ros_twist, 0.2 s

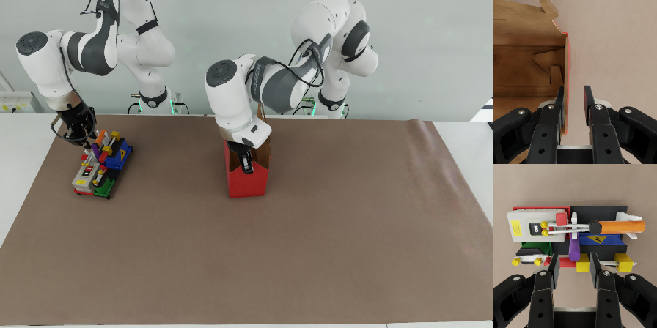R 424 -513 163, 0 0 -100, -98 17 0, 39. L 547 -6 189, 0 21 -98, 99 12 3, 22. Camera 1059 -56 891, -60 5 -80, 3 100 4

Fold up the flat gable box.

right_twist: {linear: {x: 0.000, y: 0.000, z: 0.000}, angular: {x: 0.00, y: 0.00, z: 0.00}}
right_gripper: {position: 0.039}
left_twist: {linear: {x: -0.015, y: 0.002, z: 0.057}, angular: {x: -0.04, y: 0.05, z: -0.32}}
left_gripper: {position: 0.022}
